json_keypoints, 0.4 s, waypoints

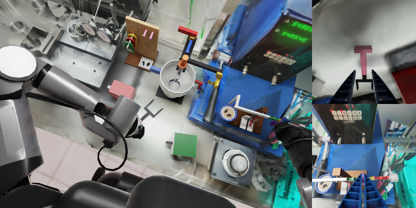R 423 -348 242, 71 1 -70, 0 -100 -1, 3. L 277 123 50, 12 -6 -99, 43 90 0, 34. Camera 159 44 882, 26 3 -96, 33 -94 6
{"right": {"points": [337.4, -348.6, 326.8, 422.8, -335.9, 242.6, 422.8, -359.4, 242.3]}, "left": {"points": [262.4, 130.3, 169.1, 288.7, 147.5, 50.3, 265.6, 99.0, 50.3]}}

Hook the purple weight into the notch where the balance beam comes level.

{"right": {"points": [337.5, -340.6, 342.9, 422.0, -329.7, 257.7, 422.2, -349.7, 257.7]}, "left": {"points": [262.5, 130.6, 169.0, 288.8, 147.9, 50.1, 265.6, 99.1, 50.2]}}
